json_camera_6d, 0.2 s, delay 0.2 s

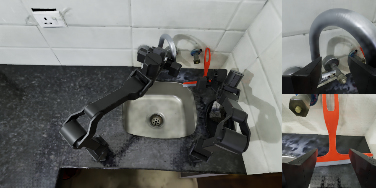R 371 -87 914, -3 -48 88, 100 0 4, 51. L 104 -178 749, 45 -68 58, 89 42 -19, 41. Camera 1079, 2 -47 -88
{"right": {"position": [0.371, -0.087, 0.914], "rotation": [0.016, -0.876, -0.482, 0.999, -0.002, 0.037], "gripper": 0.051}, "left": {"position": [0.104, -0.178, 0.749], "rotation": [0.116, -0.594, -0.796, 0.886, 0.424, -0.187], "gripper": 0.041}}

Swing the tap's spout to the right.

{"right": {"position": [0.374, -0.086, 0.920], "rotation": [0.013, -0.873, -0.487, 0.999, -0.005, 0.037], "gripper": 0.052}, "left": {"position": [0.155, -0.204, 0.763], "rotation": [0.107, -0.595, -0.796, 0.881, 0.429, -0.202], "gripper": 0.041}}
